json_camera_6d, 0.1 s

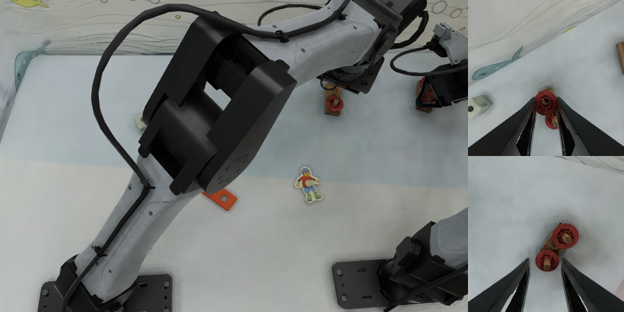R 391 -114 649, -14 24 96, 95 -25 20, 48. L 204 -154 635, 17 -1 99, 90 42 -15, 33. Camera 574, 3 -40 -92
{"right": {"position": [0.391, -0.114, 0.649], "rotation": [-0.289, -0.938, 0.194, 0.947, -0.250, 0.201], "gripper": 0.048}, "left": {"position": [0.204, -0.154, 0.635], "rotation": [0.410, -0.908, -0.081, 0.896, 0.418, -0.147], "gripper": 0.033}}

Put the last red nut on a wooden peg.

{"right": {"position": [0.394, -0.132, 0.621], "rotation": [-0.294, -0.945, 0.140, 0.950, -0.273, 0.154], "gripper": 0.048}, "left": {"position": [0.204, -0.152, 0.638], "rotation": [0.411, -0.908, -0.080, 0.896, 0.419, -0.146], "gripper": 0.022}}
